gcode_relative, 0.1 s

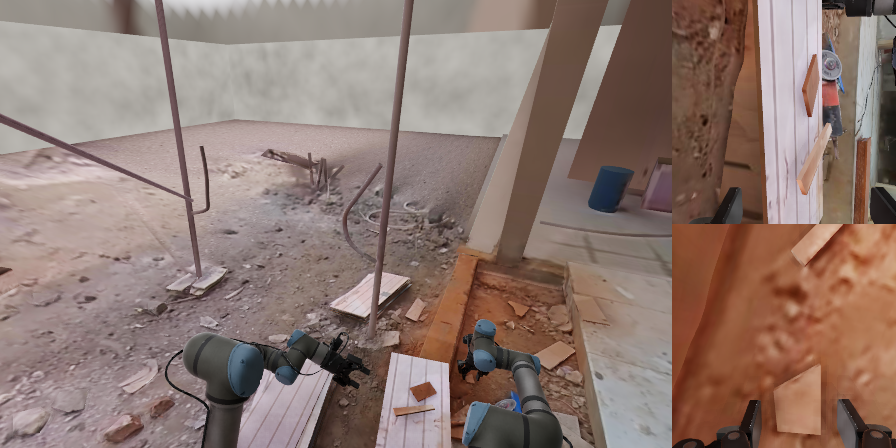R 884 -316 22, 13 4 -99, 26 -97 0, 55. L 561 80 181, 10 -90 -42, 2 -42 91, 87. Camera -373 -163 1238, 86 33 -40, 36 -93 0

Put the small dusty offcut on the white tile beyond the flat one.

T1 G91 G1 X0.4 Y-0.1 Z-0.4 A0.0 B0.0 C0.0 S53.2
T2 G91 G1 X0.0 Y0.0 Z0.0 A0.0 B0.0 C0.0 S87.6
